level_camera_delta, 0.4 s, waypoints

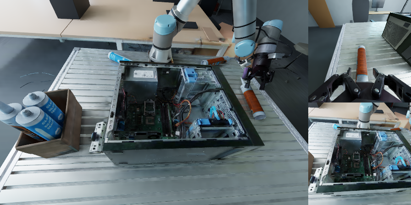R 576 423 451, -6 75 -66, -100 0 9, 76. Camera 486, 8 80 60, 100 -10 0

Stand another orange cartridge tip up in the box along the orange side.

R499540498500500500501
